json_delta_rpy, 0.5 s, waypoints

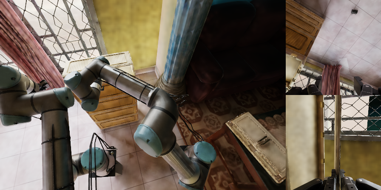R 500 293 969, 97 4 -24, 24 5 97, 9. L 297 566 1025, 37 33 -87, -67 74 0, 64. Camera -124 43 1628, 54 -3 -84, -6 -100 0

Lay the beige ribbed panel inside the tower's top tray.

{"right": {"position": {"x": 7.7, "y": 6.7, "z": -78.1}, "rotation": {"roll": 0.1, "pitch": 0.0, "yaw": 0.0}, "grip": 0.00}, "left": {"position": {"x": 0.1, "y": -0.1, "z": 0.0}, "grip": 0.74}}
